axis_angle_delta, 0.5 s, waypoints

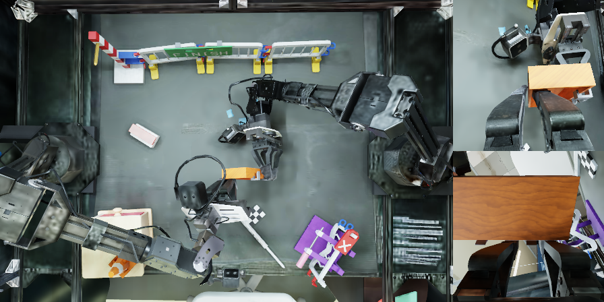R -35 -94 123, -99 -7 13, -8 -49 -87, 25. L -41 3 143, 73 -27 -62, 9 -87 48, 3. Camera 8 -8 853, 2 3 -100, 0 -100 -3

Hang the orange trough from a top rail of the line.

right position: 3.1 0.2 1.0; rotation: 0.85 -0.13 0.50 1.3; gripper: 2.6
left position: 0.2 0.0 0.1; rotation: 0.96 0.27 0.12 0.2; gripper: 0.0
